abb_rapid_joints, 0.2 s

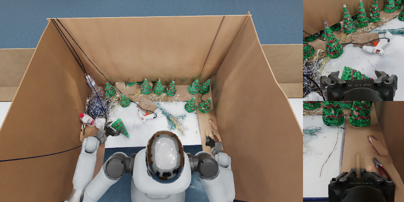R joints -125 69 60 123 27 -26 -15, 265 -409 19, 73 1 -68, 1 -100 0, 11. L joints 129 -51 -76 -132 -28 28 37, 328 322 148, 67 -37 -64, -57 -81 -13, 95. Camera -93 37 1354, 46 1 -89, -1 -100 -2
T_ROB_R: MoveAbsJ [-125.5,68.5,60.3,123.1,26.6,-25.7,-15.3], vmax, fine, tool0;
T_ROB_R: g_MoveTo 10.9;
T_ROB_L: MoveAbsJ [129.5,-50.7,-76.5,-131.7,-27.9,28.3,36.7], vmax, fine, tool0;
T_ROB_L: g_MoveTo 95.0;

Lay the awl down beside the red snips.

T_ROB_R: MoveAbsJ [-125.7,67.4,59.7,122.3,27.9,-24.8,-14.5], vmax, fine, tool0;
T_ROB_R: g_MoveTo 31.6;
T_ROB_L: MoveAbsJ [129.6,-41.9,-77.5,-129.7,-27.5,26.5,39.3], vmax, fine, tool0;
T_ROB_L: g_MoveTo 89.6;
